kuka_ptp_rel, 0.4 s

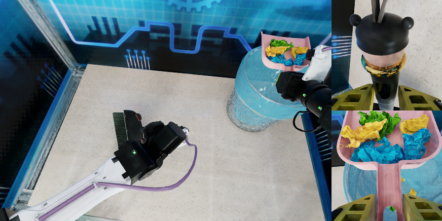R joints 1 107 122 -49 2 3, 519 -303 354, 82 -1 -57, -4 -100 -3, 24. L joints -44 104 87 -40 -31 38, 388 56 179, 69 6 -72, -69 -27 -67, 23. Camera 174 -8 763, 45 7 -89, 13 -99 -1

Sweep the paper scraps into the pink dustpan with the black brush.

R: PTP_REL {A1 -0.99, A2 1.22, A3 3.12, A4 -3.86, A5 -0.19, A6 -0.15}
R: GRIP(0.0)
L: PTP_REL {A1 -0.14, A2 0.17, A3 0.01, A4 -0.20, A5 0.15, A6 1.22}
L: GRIP(0.0)
